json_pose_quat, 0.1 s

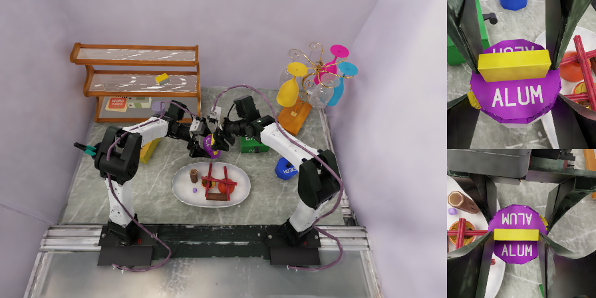R 330 1 167, 10 83 -55, 99 -12 0, 50. L 332 13 111, -22 -95 -24, -98 22 2, 78. Camera -156 5 976, 48 -4 -87, 0 -100 5
{"right": {"position": [0.330, 0.001, 0.167], "rotation": [0.315, -0.657, -0.585, -0.356], "gripper": 0.050}, "left": {"position": [0.332, 0.013, 0.111], "rotation": [0.487, 0.495, -0.611, 0.381], "gripper": 0.078}}

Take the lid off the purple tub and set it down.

{"right": {"position": [0.310, -0.006, 0.167], "rotation": [0.391, -0.543, -0.684, -0.291], "gripper": 0.008}, "left": {"rotation": [0.486, 0.495, -0.611, 0.381], "gripper": 0.037}}
